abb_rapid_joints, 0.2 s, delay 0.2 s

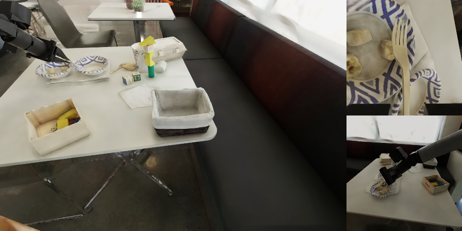R joints 10 137 105 -13 2 -78, 614 57 83, 69 9 -72, 72 -9 69, 5. Camera 102 -530 410, 70 18 -69, 28 -96 3
MoveAbsJ [9.8,137.2,105.0,-13.4,1.9,-77.6], vmax, fine, tool0;
g_MoveTo 5.3;

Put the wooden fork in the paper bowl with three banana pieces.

MoveAbsJ [9.4,139.4,103.5,-11.1,0.6,-77.5], vmax, fine, tool0;
g_MoveTo 0.0;
